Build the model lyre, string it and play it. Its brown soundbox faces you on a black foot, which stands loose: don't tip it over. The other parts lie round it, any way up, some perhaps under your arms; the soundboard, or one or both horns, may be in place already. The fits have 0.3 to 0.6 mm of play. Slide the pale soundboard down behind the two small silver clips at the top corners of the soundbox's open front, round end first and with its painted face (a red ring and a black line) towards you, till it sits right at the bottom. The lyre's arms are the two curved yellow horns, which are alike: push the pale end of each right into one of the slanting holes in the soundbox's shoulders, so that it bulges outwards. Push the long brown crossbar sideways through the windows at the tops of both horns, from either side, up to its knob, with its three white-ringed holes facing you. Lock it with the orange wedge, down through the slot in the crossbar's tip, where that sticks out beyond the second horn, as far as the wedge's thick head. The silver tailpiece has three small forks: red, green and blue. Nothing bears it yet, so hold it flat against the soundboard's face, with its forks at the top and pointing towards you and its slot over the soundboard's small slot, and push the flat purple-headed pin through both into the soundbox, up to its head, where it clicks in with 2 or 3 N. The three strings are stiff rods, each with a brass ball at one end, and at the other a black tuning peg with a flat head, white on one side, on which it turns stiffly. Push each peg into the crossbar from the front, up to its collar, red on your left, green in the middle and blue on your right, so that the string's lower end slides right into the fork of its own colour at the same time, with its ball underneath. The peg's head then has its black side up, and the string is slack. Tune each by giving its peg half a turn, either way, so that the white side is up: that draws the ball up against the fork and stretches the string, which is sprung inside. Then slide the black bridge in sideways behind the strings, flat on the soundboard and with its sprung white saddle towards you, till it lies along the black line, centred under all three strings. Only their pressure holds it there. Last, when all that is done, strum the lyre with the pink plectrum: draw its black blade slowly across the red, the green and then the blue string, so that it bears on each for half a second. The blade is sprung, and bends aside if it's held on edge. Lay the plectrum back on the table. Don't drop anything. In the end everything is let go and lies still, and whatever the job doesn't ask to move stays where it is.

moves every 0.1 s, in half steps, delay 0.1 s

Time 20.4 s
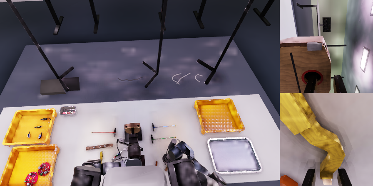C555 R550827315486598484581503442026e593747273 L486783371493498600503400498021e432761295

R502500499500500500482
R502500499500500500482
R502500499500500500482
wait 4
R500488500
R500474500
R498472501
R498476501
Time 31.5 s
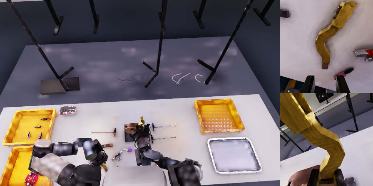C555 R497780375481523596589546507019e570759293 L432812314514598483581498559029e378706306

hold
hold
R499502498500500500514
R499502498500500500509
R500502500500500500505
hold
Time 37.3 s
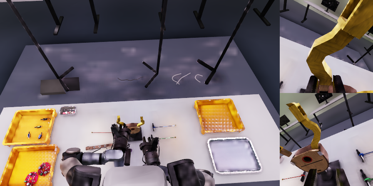C555 R509778352481523596589546507027e584754278 L469770373503523597590457507019e404745306

hold
L502502499
L504506499
L504508499
L503508500500500497490
L503508500
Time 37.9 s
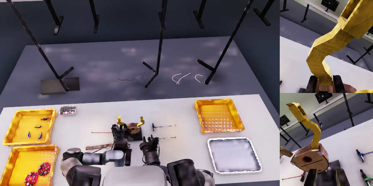C555 R509778352481523596589546507027e584754278 L470771373503523597589456507019e404746306

L502506499
L502504499
L503506500
L503506500
L502504499
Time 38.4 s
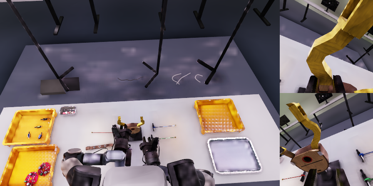C555 R509778352481523596589546507027e584754278 L471773373504523597589455507019e405746306

L500504500
L501506502
L503506500
L502504499
L502506499
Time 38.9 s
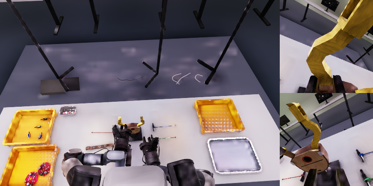C555 R509778352481523596589546507027e584754278 L471774373504523597589455507019e406747306

L503510500
L506514501
L506514501
L504514499
L504514499
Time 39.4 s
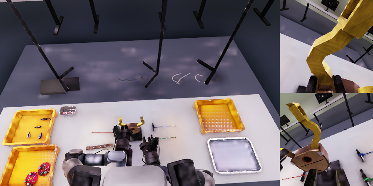C555 R509778352481523596589546507027e584754278 L472776373504523597589455507019e407748305

L506514501
L506514501
L504512499
L504510499
L503508500
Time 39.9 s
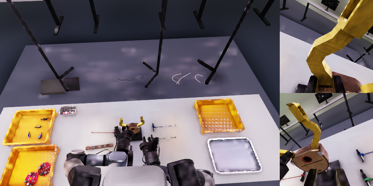C555 R509778352481523596589546507027e584754278 L473780373503523597589455507019e409749305

L503508500
L502504499
hold
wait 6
L502504499499500498514
L502504499499500498508
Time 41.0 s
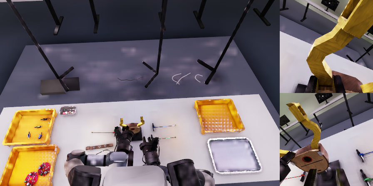C555 R509778352481523596589546507027e584754278 L473780373503522597589455507020e409749305

L502502499498500501505
L499504498
hold
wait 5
L497498477
L497492454
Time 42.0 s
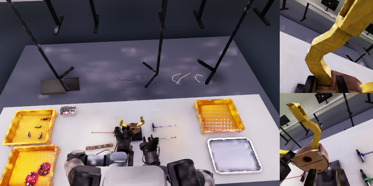C555 R509778352481523596589546507027e584754278 L473780372503523597589455507026e409750304

L490490446488490492500
L484492448478480485500
L459498456468470477500
L434508463462464472500e487520439
L407516470460462473500e467510427
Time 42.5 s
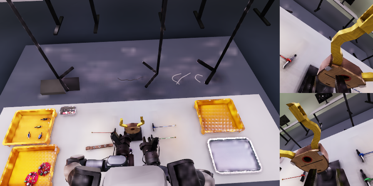C555 R509778352481523596589546507027e584754278 L467780359492542590580448531026e407752297

L388528469460460473500
L378528475463462476500
L379528479466466476500
L377530483470466478506e440462443
L378532485468468479506e446460446
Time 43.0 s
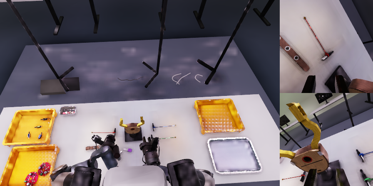C555 R509778352481523596589546507027e584754278 L439789352480575564549451572027e394747284

L378538485465466479505
L376538489467464481500
L383540491465464479500
L390542490464464477500
L415538496467464478505
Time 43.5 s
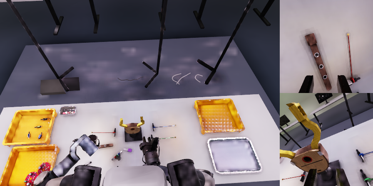C555 R509778352481523596589546507027e584754278 L409801347485595528514474596033e383737277

L435536498468466479505e508506529
L464526503473474483500e515514534
L484520505480480485500
L495520507491490492500
L497524505496494498500
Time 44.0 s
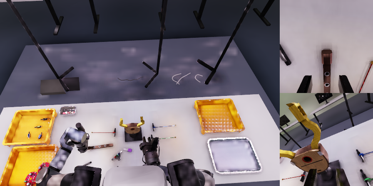C555 R509778352481523596589546507027e584754278 L397809346497600501487499599037e384737283

L500516503
L498502504
L499498506
L498498504
L500498503
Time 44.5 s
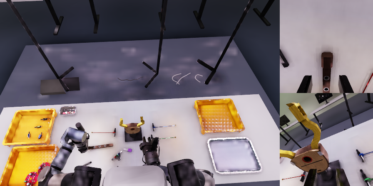C555 R509778352481523596589546507027e584754278 L397812346498600499485500599037e385739284

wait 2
L500514503
L501528504
L503544500500502500500
L501552502
L500546497
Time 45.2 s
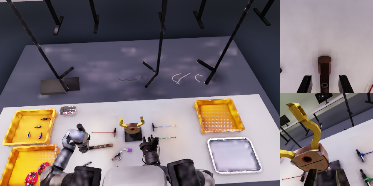C555 R509778352481523596589546507027e584754278 L397819347498600501486499599037e387741285

L499536498
L500526500
L502520499
L500514500
L500510500
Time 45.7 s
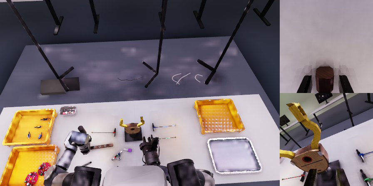C555 R509778352481523596589546507027e584754278 L397826347498600500486499599037e390744285

L500506500
hold
L500502500498500501462
L502502499498500501462
L502500499500500500475
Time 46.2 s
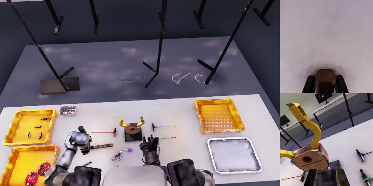C555 R509778352481523596589546507027e584754278 L397827347497600500486500599026e390744286

L500500497500500500475
L499500498500500500475
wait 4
L500480500
L500458500
L501448507521502501490
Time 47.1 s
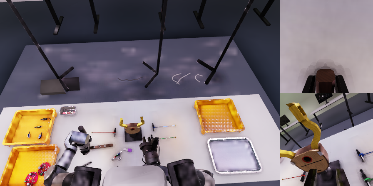C555 R509778352481523596589546507027e584754278 L397825346497600500486500599026e389743284

L500450510538502503490
L501440507545502505490
L504424517551502506490
L507404525555504505490
L509392531558504505490
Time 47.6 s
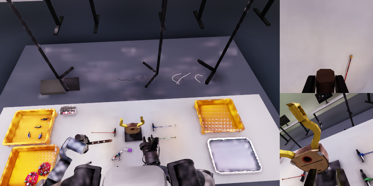C555 R509778352481523596589546507027e584754278 L398807352494592538489461591026e385738266

L512386534558502505490e529510418
L516386536558502505490e542522428
L516392536555502505490
L517400535552502504490
L517424528541500503490
